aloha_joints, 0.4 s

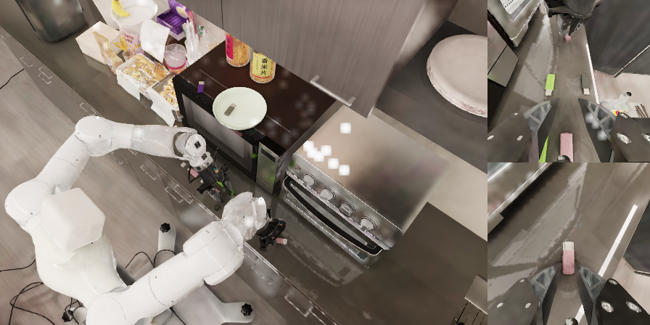R joints 34 -71 -74 -91 -152 -11 -41, 497 -295 13, 23 -34 -91, -82 -57 0, 19. L joints 6 -62 8 -74 -53 26 -46, 483 -55 37, 1 -64 -77, -100 -3 1, 32. Camera 123 -486 1242, 37 35 -86, 69 -72 0
[0.113, -1.082, 0.133, -1.299, -0.927, 0.457, -0.808, 0.42, 0.595, -1.239, -1.284, -1.585, -2.656, -0.195, -0.708, 0.25]

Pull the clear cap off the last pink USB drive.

[0.113, -1.082, 0.133, -1.299, -0.927, 0.457, -0.808, 0.44, 0.681, -1.238, -1.278, -1.636, -2.641, -0.187, -0.754, 0.00]
